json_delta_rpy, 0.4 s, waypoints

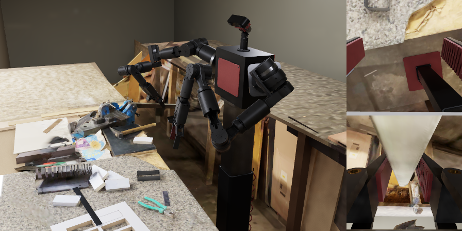R 211 -544 69, -59 -23 -77, 33 -94 2, 28. L 406 225 141, 20 -8 -98, -19 -98 5, 86. Camera 934 1678 846, -32 -88 -34, -94 34 0

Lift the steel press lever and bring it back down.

{"right": {"position": {"x": -5.6, "y": -0.5, "z": 62.8}, "rotation": {"roll": -5.3, "pitch": 13.1, "yaw": -0.7}, "grip": 0.00}, "left": {"position": {"x": 19.0, "y": -169.3, "z": -17.7}, "rotation": {"roll": -2.1, "pitch": -7.3, "yaw": -7.4}}}
